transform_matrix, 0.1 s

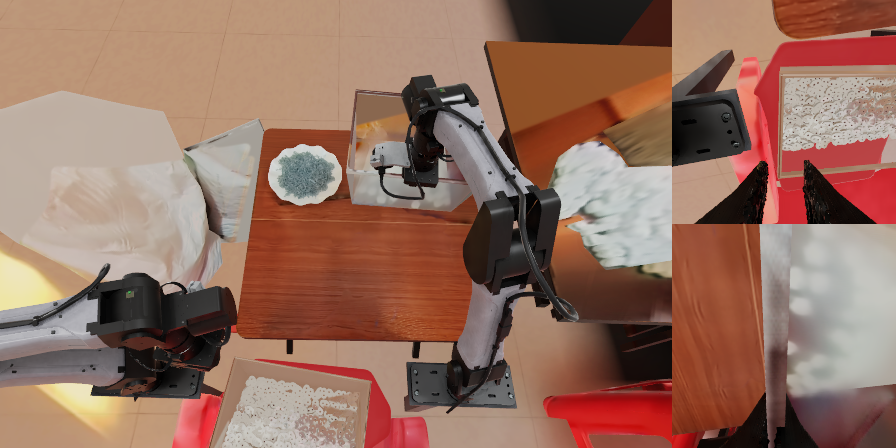R 387 -215 148, 9 -1 -100, 99 -8 9, 3. L 19 170 105, -10 -13 -99, -12 -98 15, 25. Camera -102 -46 836, 48 -1 -88, 3 -100 2
right matrix: 0.077 0.993 0.092 0.387 0.997 -0.077 -0.009 -0.215 -0.002 0.093 -0.996 0.148; gripper: 0.003
left matrix: 0.987 -0.119 -0.104 0.019 -0.132 -0.982 -0.134 0.170 -0.086 0.146 -0.986 0.105; gripper: 0.025

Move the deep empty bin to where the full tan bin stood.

right matrix: 0.078 0.991 0.113 0.390 0.997 -0.076 -0.015 -0.215 -0.006 0.114 -0.994 0.151; gripper: 0.000
left matrix: 0.987 -0.119 -0.104 0.019 -0.132 -0.982 -0.132 0.170 -0.087 0.145 -0.986 0.105; gripper: 0.026
